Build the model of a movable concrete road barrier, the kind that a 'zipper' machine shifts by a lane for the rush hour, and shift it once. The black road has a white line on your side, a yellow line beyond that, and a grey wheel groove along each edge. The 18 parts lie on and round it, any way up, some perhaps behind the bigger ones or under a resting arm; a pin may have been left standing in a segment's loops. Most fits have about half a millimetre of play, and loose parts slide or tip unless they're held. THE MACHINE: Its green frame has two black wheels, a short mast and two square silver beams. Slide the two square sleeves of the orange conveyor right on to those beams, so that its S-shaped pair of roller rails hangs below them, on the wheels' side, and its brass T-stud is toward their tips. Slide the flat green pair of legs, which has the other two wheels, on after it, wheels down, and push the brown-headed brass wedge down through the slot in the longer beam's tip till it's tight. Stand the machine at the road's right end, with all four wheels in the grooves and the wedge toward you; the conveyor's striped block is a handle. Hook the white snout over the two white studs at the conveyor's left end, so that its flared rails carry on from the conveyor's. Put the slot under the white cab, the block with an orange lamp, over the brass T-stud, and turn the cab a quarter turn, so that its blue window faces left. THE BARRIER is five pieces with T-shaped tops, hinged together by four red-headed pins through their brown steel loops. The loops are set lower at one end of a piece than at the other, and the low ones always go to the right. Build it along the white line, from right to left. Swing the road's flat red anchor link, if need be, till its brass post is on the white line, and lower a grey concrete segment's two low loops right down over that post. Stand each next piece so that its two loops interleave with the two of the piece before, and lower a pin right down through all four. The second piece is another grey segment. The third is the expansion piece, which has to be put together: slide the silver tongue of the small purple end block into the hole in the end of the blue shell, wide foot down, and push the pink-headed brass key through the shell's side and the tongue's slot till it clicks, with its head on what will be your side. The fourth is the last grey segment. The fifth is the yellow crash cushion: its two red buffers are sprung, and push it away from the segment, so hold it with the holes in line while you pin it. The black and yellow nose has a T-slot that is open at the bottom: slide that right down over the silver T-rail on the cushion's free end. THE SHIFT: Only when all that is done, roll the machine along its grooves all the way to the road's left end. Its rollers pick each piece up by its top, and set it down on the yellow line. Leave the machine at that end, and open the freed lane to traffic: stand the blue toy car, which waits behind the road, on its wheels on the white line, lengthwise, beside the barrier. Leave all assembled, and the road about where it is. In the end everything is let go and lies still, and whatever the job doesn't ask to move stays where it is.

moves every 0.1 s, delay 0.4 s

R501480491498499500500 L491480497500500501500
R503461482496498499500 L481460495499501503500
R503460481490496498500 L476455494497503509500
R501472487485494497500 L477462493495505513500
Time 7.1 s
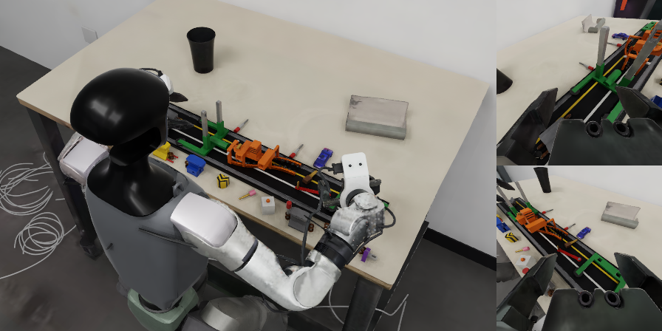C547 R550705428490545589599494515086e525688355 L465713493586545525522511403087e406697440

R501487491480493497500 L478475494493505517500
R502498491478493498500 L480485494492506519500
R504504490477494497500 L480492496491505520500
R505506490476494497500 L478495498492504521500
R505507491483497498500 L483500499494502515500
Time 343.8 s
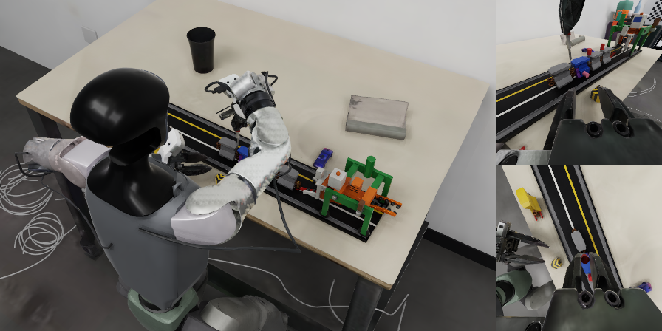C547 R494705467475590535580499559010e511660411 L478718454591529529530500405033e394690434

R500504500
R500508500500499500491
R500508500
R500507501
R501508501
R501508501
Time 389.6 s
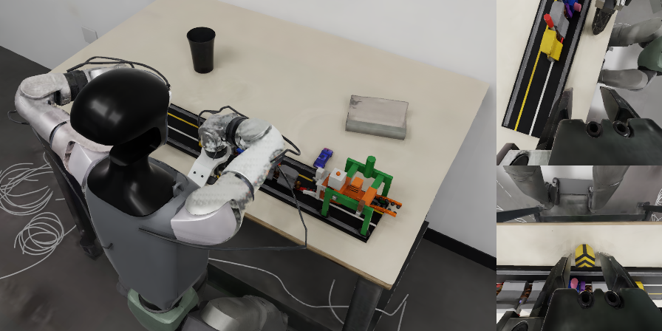C547 R485730449502600508414498551027e507662413 L450712468544589488474500404041e397660443

R501502499500500500476
R501502498
R501502499
R501502499
R501502499
R501502499
R501502499
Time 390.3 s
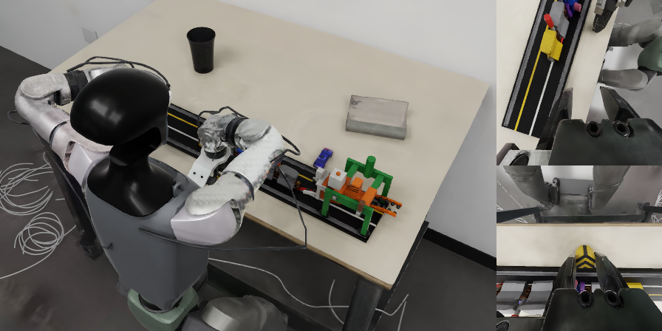C547 R485730449502600508414498551025e507662413 L450712468544589488474500404041e397660443

R501502499
R501502499
R501502499
R501502499
R501502499
R501502499
R501502499
R502497498499507499490
R502493497499514499490
R502492497499521500490
R501492499500523501490
R500492501501524502490
R501493500501525502490
R501494500501525502490
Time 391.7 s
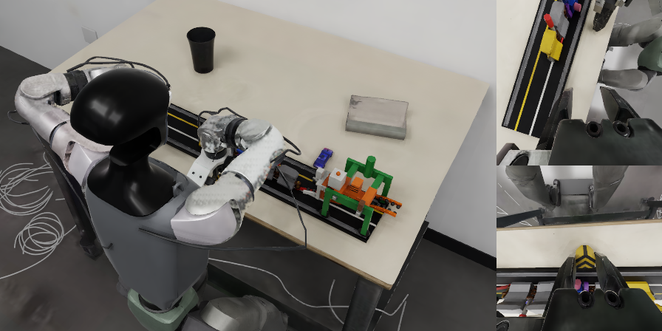C547 R486730447505600506421500561025e508662413 L450712468544589488474500404041e397660443

R500495499501524501490
R500496499500524501490
R500497498500524501490
R499497498500524502490
R499498498500524502490
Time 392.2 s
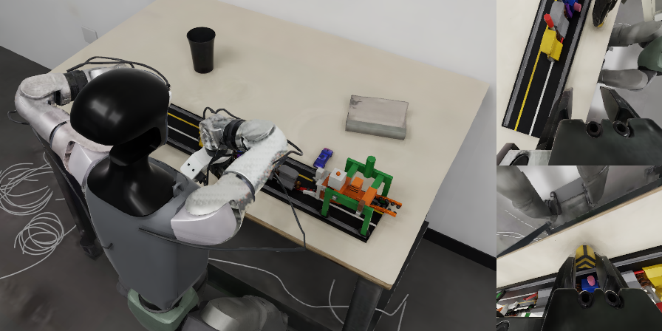C547 R487729447507600506446499584025e509661412 L450712468544589488474500404041e397660443

R499498499500524502490
R499498499501524502490
R500498500501525501490
R500498499501524501490
R499499499500524501490e498510501
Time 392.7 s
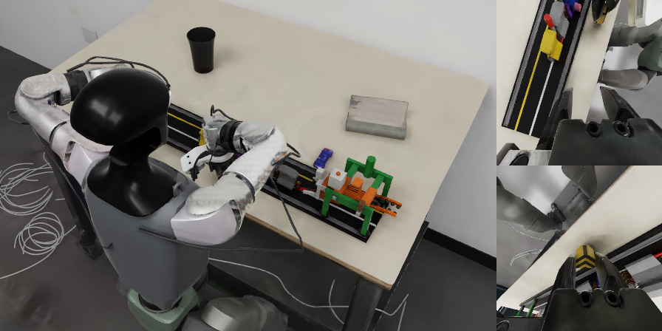C547 R489729446508600502478500598025e508662413 L450712468544589488474500404041e397660443

R501499499500524501490e498511500
R500501501501518501490
R501501504502512500490
R500502503502507501490
R499500503502504501490
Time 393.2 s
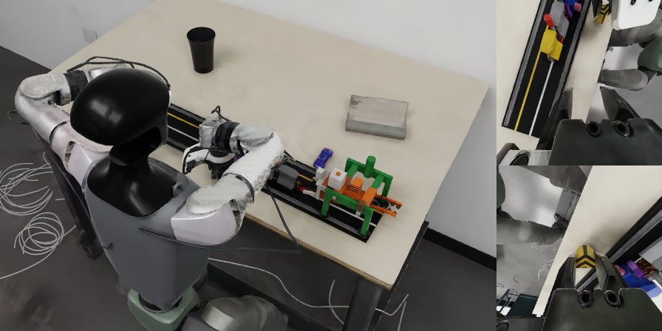C547 R489730444508600499514500599025e507665413 L450712468544589488474500404041e397660443

R499499502
R499499502
hold
hold
hold
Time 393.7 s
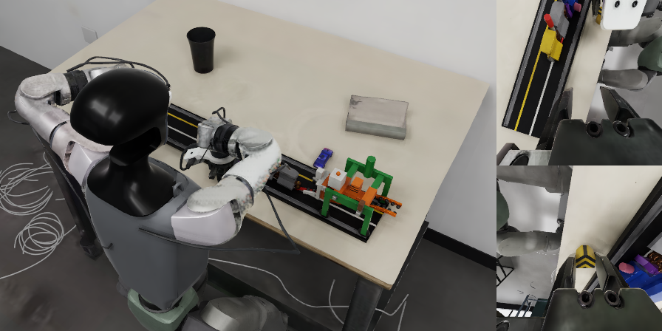C547 R489730444508600499525499597025e506668413 L450712468544589488474500404041e397660443

hold
hold
hold
hold
R500500500500500500514
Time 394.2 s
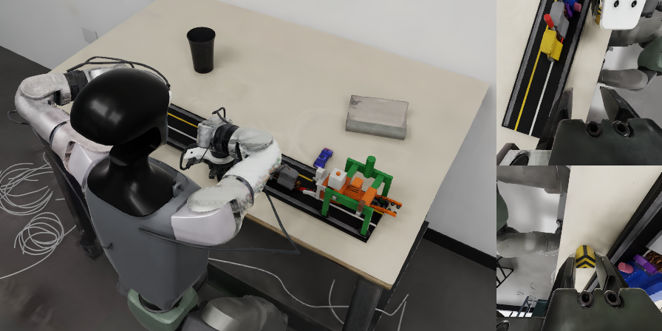C547 R489730444508600499526499597025e506668413 L450712468544589488474500404041e397660443

R500500500500500500512
R500500500500500500510
hold
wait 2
R500485500
R501470501501501500500
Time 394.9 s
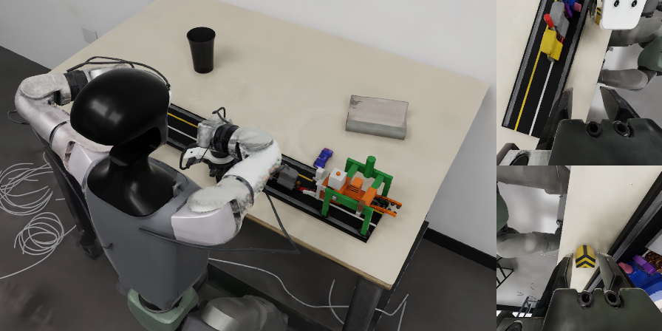C547 R489730445507600499526499597036e507667413 L450712468544589488474500404041e397660443

R508462504505508500500
R513463505508514501500
R511475504507512501500
R515478507507513502500
R521479509508515502500
R531478512510520503500
R532480513510521504500
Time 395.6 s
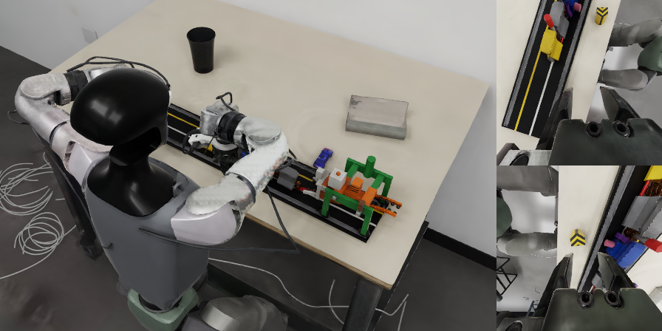C547 R494717446508600506538492592036e510661411 L450712468544589488474500404041e397660443

R533486513509521505500
R535490513508522505500
R531494511506519504500 L512504493
R526496510506517503500 L524508485
R524498509505514502500 L534511479
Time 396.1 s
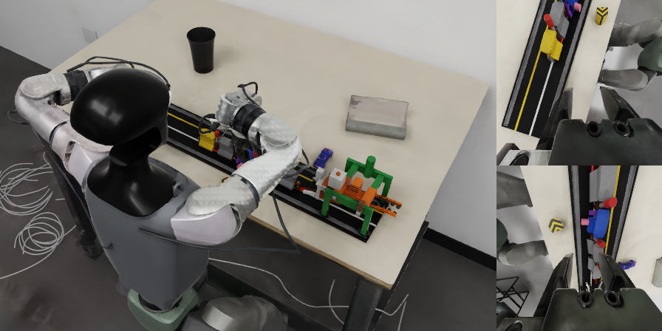C547 R505710450506598516562484577036e516659407 L450712468544589488474500404041e397660443

R518498507504510501500 L526507484
R519499507505510501500 L526507485
R520500507505512501500 L529507484
R523501508506514501500 L536508479
R517499507504510500500 L524505486
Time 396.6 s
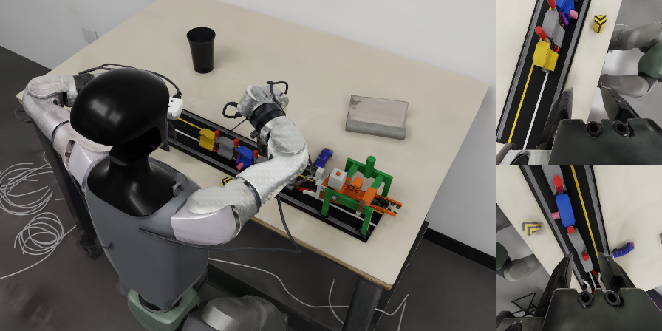C547 R516709454505598521579484558036e518660405 L458715462544589487473499404041e401662446

R515501506504509500500 L524505486
R516502506505510499500 L528506485
R519504507506513500500 L536508479500502500500
R514502506505509499500 L525505487
R514502506505510499500 L525505489
